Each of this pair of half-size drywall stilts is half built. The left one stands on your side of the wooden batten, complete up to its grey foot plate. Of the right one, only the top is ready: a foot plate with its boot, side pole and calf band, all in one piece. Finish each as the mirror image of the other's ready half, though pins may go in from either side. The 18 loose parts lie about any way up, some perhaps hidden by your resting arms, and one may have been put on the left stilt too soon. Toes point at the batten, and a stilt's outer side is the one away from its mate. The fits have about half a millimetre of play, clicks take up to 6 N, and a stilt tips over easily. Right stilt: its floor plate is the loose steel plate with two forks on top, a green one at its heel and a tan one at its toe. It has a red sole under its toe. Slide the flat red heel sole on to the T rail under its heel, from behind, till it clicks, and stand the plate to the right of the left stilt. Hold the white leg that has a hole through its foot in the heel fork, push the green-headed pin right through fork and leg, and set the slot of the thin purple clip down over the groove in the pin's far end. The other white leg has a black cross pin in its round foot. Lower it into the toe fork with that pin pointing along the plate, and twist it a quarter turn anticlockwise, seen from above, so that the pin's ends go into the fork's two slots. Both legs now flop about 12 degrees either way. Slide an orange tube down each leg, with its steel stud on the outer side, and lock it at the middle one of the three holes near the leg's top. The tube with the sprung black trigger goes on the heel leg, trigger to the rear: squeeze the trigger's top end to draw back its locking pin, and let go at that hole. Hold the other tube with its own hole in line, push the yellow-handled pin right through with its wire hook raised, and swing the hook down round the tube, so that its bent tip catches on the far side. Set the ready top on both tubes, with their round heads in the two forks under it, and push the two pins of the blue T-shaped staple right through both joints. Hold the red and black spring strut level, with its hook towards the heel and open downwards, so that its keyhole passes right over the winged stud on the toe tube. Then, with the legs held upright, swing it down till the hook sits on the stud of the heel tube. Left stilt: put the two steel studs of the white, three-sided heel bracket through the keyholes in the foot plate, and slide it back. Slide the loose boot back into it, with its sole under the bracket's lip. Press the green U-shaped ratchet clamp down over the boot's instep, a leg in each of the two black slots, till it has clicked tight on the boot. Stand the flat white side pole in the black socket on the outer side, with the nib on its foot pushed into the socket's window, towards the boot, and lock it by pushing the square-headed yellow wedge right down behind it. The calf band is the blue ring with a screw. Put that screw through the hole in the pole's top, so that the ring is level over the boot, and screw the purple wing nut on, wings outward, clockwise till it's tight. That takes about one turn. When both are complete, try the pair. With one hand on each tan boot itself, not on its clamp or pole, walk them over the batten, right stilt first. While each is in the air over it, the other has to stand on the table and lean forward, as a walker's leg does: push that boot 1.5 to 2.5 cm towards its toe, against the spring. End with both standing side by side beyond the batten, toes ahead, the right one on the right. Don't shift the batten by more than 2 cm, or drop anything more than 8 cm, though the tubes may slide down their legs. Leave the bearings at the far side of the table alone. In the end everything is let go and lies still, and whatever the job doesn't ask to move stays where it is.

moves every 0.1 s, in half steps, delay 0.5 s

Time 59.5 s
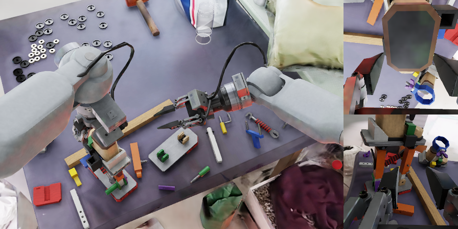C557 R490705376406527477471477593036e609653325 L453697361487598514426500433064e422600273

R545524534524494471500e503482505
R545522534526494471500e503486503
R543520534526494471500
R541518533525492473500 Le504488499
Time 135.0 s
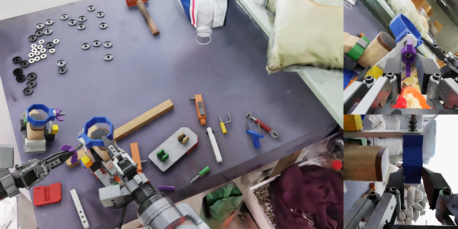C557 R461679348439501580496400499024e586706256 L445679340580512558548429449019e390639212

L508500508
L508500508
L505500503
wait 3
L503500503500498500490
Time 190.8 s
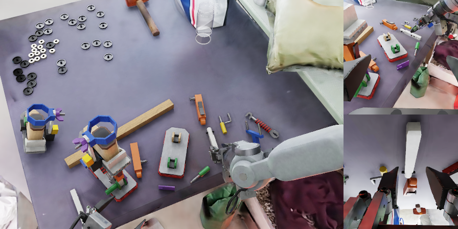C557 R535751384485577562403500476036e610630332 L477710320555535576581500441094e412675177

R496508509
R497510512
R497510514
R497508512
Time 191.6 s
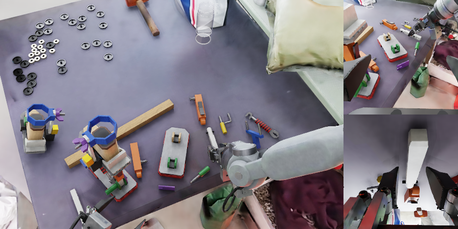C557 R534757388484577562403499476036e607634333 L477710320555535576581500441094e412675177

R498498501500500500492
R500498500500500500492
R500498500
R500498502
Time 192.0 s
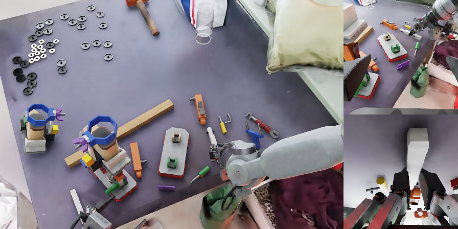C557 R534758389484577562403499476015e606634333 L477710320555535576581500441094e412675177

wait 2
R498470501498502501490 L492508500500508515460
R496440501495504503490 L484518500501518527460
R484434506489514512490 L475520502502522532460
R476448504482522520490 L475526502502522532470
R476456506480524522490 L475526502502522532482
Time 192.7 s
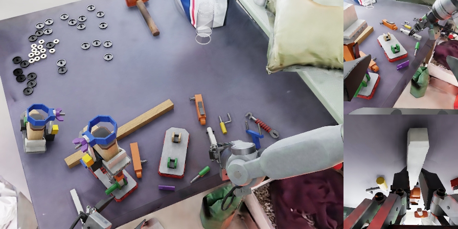C557 R534758389484576563403500476015e606634333 L477710320555535576581500441094e412675177

R478458507480524522490 L475524502502522532492
R475458508480524522490 L475522502502522533500
R479460511481524520490 L477522502500522531500
R478460513481524520490 L477522502500522531500
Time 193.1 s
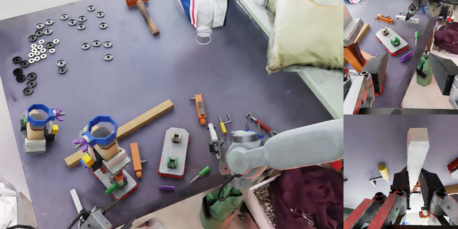C557 R533750388485580558402493484015e610630332 L474713320558544569571515431049e408672181

R481460512479524519490 L474522504502522532500
R481462512479524519490 L479520503502522532500
R480462514480526522490e512508493 L479522503502522532500
R482464512480526522490e512510493 L481520501503522530500
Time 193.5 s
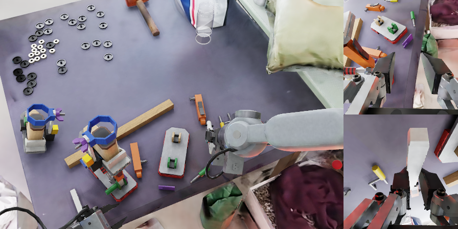C557 R529743388482586547403478504015e613628330 L470717319557557560553531421036e405669187

R483470508479526519490 L481520501503522530500
R483474508479524519490 L481520503502522532500
R482474508479524519490 L481520503502522532500
R483478508479526519490 L481520501502522532500
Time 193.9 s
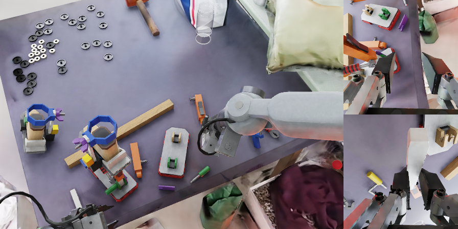C557 R524737388476590536409467525015e615627329 L465722319551569552530542414036e402668193

R483480510479526519490 L481522501500522531500
R485486509479524519490 L483520502501524529500
R485488509479524519490 L481520501503524530500
R485490509479526519490 L479522501502522532500
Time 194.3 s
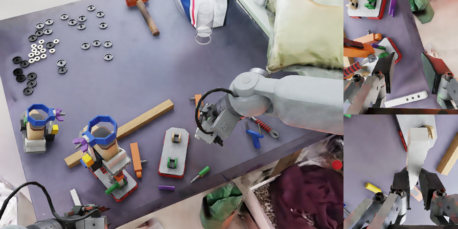C557 R520731388469591525421460546015e616628328 L461726319542579545505548412036e400666199

R483490508479526519490 L484522500502522532500
R483494508479526519490 L485518502502524532500
R483498508479526519490 L485518500500524531500
R483500508479524519490 L485518500501524529500
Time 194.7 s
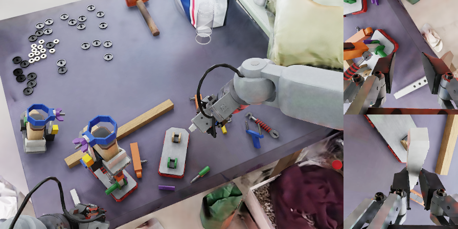C557 R516728388459590517437459566015e617630328 L456731319530587540479547414036e399666205

R482502508478524521490e501530494 L485520500502524532500
R483502508479526519490e502532492 L484520500502522532500
R484504506477526519490 L487520501501524529500
R480502505478524521490 L484520500500524531500
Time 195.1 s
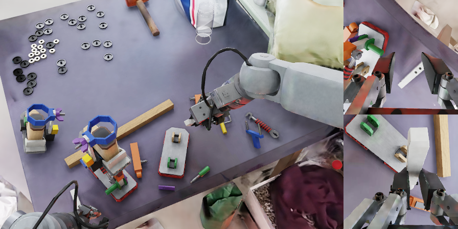C557 R512727389449586510456464582015e617633328 L451735319515592538455540420036e399665209

R483504508479524519490 L484520500502524532500
R486506507479522517490 L486520498501522527500
R486502507483520516490 L490516499500518523500
R491502504487516511490 L491512502501514519500
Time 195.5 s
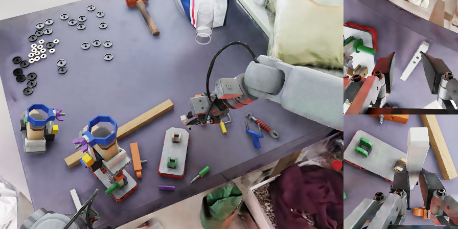C557 R509727389439579507477474594015e617638326 L447740319499593538434528430036e399666213

R495502503492508506490 L496508501501508511500
R493500504494508507490 L496508499499508510500
R489498503491512510490 L493508502500510515500
R489500501487512509490 L494512500500512515500
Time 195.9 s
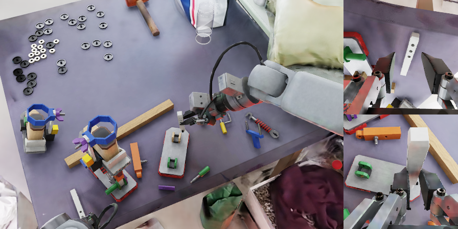C557 R505728390429571506495487599015e617642325 L443743319486591540420513442036e400666216

R491502502487512509490 L490512499500512515500
R495500503494508507490 L494508500500506508500
hold
R498496501
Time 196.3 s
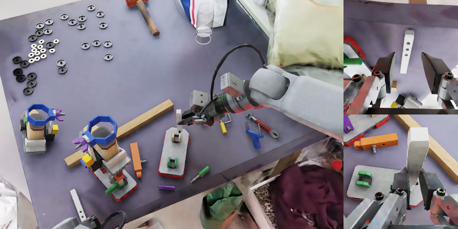C557 R503728390426567507504493600015e617644325 L441745319480589542415505448036e400666217

R498494501
R498496501
R500496502
R500496502
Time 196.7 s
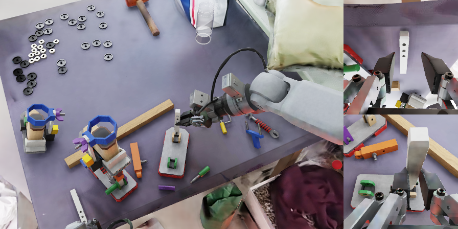C557 R502729390423564508510500599015e617646324 L440747319476587543412498453036e400667217

R500496502
R500496502
R500496502
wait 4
R500506500
R500512498500498498490
R500514498
R499508498
R500506498
R500504498
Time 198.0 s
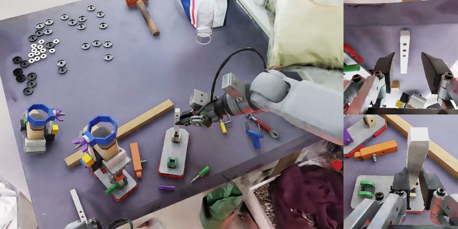C557 R502728391423563508511500599015e617646324 L440747319475587543412498453036e401667218

R501504496
R501504496
R501504496
R501504496
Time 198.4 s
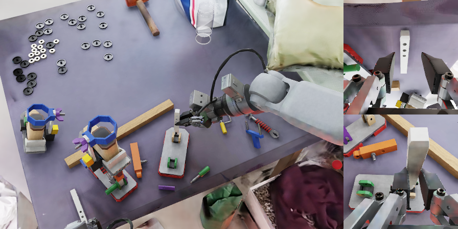C557 R502730391423563508510500599015e616647324 L440747319475587543412498453036e401667218

R501504496
R500504498
R500506498
R500504498
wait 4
R500508498
R498512500
R500512500
R502512500
R502514500
R500514500
R500512502
R501514502
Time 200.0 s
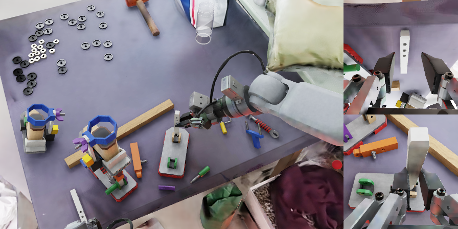C557 R502731390423564508510500600015e616647324 L440747319475587543412498453036e401667218

R502512500
R500514500
R500514502
R501512502
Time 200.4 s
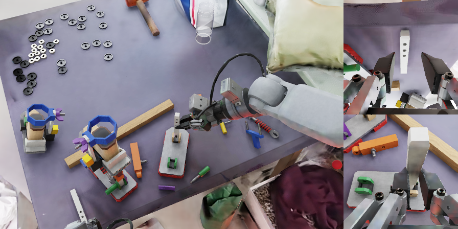C557 R502734390423564508510500600015e615648324 L440747319475587543412498453036e401667218

R501512502
R502514500
R500512498
R500512500
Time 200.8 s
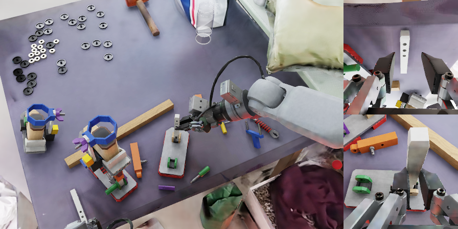C557 R502736390423564508510500600015e614649324 L440747319475587543412498453036e401667218

R501516502
R501514502
R500500500
R500500500
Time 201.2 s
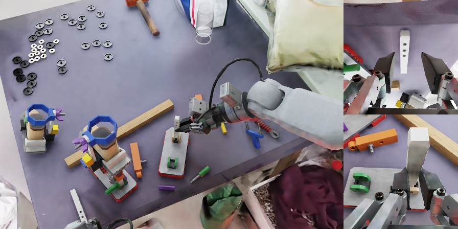C557 R502738390423563508510500600015e613650324 L440747319475587543412498453036e401667218

R502500500
hold
hold
R502500500500500500516
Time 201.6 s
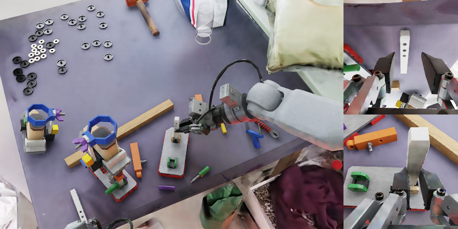C557 R501739390423563508510500600015e613651324 L440747319475587543412498453036e401667218

R500500500500500500516
R500500500500500500513
R502500500500500500505
hold
hold
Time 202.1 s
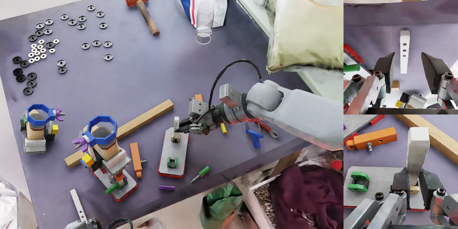C557 R501739390423563508510500600016e613651324 L440747319475587543412498453036e401667218

hold
R523480498
R547462495
R548454491500512500505
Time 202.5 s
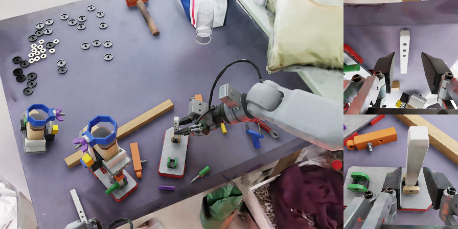C557 R501739390423563508510500600030e614650324 L440747319475587543412498453036e401667218

R532454481501522502505
R510466461499528504500
R501478455498534501500
R494478451500536502500
R492476450500536502500
R493480453498536501500
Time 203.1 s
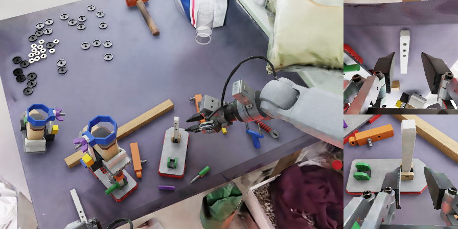C557 R510733390424564513516499599033e622646320 L440747319475587543412498453036e401667218

R492480459499536504500
R492482465500536502500e508520484
R491484469498536501500e499530489
R485486478499536504500
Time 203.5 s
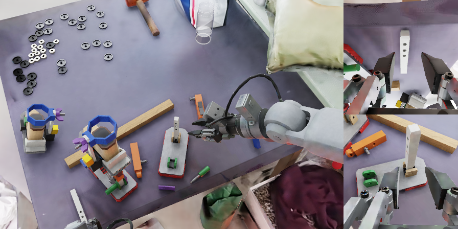C557 R513729384430563533543499590035e632643313 L440747319475587543412498453036e401667218

R482490483499536504500
R480494489500538502500
R478494497500538502500
R477500502499538504500
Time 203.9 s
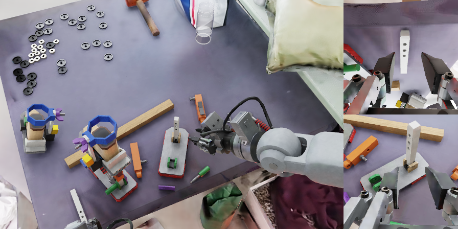C557 R514726379443564552567500574035e635645309 L440747319475587543412498453036e401667218

R479502511499538504500
R477506517498538501500
R476508523498540501500e412572506
R477506525500536502500e413566503
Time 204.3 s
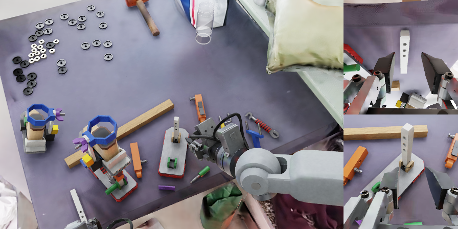C557 R512725377459563566585500552035e628654311 L440747319475587543412498453036e401667218

R482508522500530502500
R489508520500526500500
R493502513500516500500
R495500513500512500500
